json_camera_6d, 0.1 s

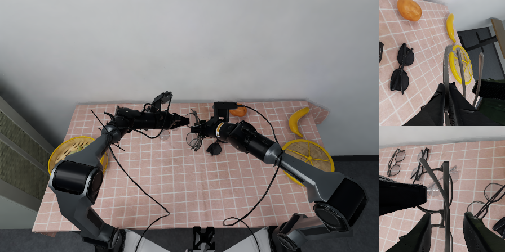R 43 -1 808, -44 -12 89, 90 -3 44, 31. L -13 -17 838, 86 1 50, 50 -14 -85, 4. Camera 923, -1 -56 -83
{"right": {"position": [0.043, -0.001, 0.808], "rotation": [0.025, -0.992, -0.122, 0.898, -0.031, 0.439], "gripper": 0.031}, "left": {"position": [-0.013, -0.017, 0.838], "rotation": [-0.068, -0.989, 0.128, 0.500, -0.145, -0.854], "gripper": 0.004}}

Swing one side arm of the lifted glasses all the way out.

{"right": {"position": [0.031, -0.008, 0.830], "rotation": [0.026, -0.991, -0.129, 0.894, -0.034, 0.447], "gripper": 0.032}, "left": {"position": [-0.013, -0.017, 0.838], "rotation": [-0.067, -0.989, 0.129, 0.499, -0.146, -0.854], "gripper": 0.000}}
